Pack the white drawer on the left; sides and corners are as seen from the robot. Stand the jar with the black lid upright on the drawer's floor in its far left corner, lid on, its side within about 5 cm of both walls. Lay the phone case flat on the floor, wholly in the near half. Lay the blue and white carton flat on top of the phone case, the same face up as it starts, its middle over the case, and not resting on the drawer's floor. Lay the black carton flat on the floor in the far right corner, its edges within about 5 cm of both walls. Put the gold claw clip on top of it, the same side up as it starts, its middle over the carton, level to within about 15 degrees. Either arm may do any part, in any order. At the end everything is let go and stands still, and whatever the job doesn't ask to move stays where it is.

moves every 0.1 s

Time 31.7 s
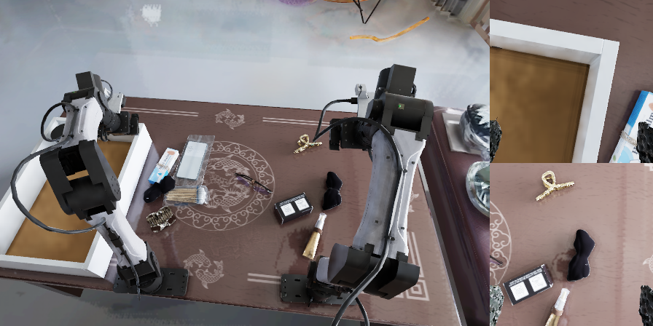C556 R562639359503587549600499494094 L401679400496591541600502506093

L536513481488502499500
L535515480487502499500
L535516479487502500500
L540517479486503500500
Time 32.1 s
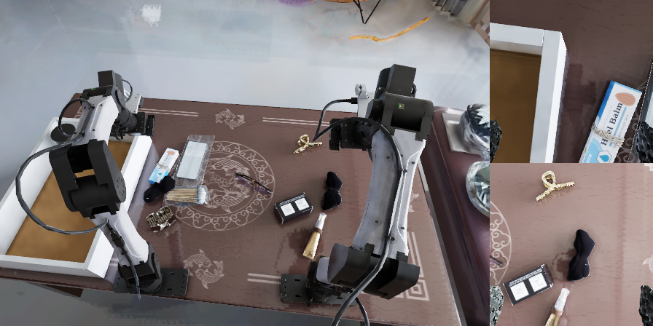C556 R562639359503587549600499494094 L413681400500593536600500500093

L534517480487503500500
L532519480487502501500
L531523480486502502500
L537528479484503502500
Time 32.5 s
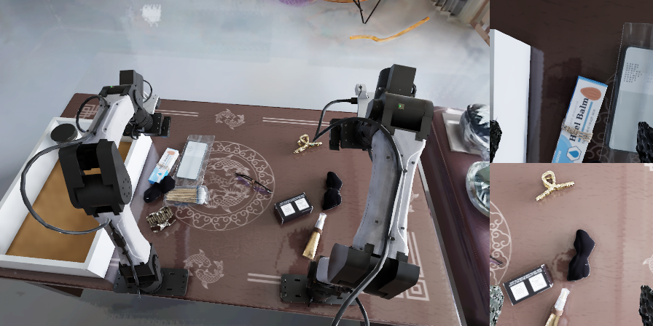C556 R562639359503587549600499494094 L425682400502594533600500494093

L531527480485503502500
L528533480484502503500
L525537481483502503500
L525541482482502504500
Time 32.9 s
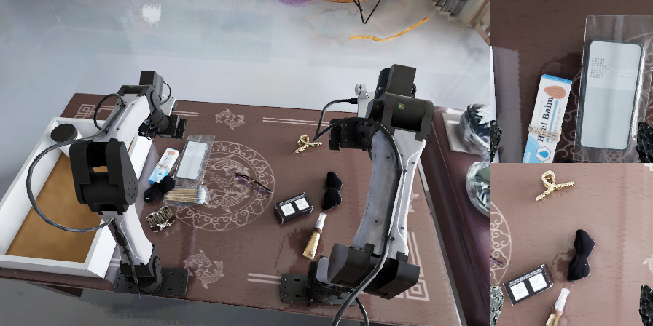C556 R562639359503587549600499494094 L437685399504596529599499489093

L525539482483503504500
L514532483485501504500
L509527484487500504500
L506525485488500505500
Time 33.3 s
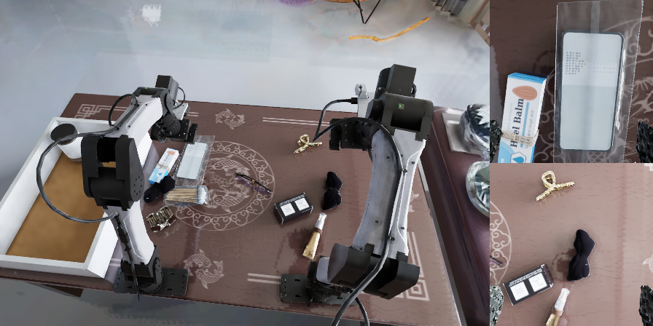C556 R562639359503587549600499494094 L444689398505597524599498486093

L508526485487500505500
L507526486487501505500
L505525486488500505500
L504522488489500504500
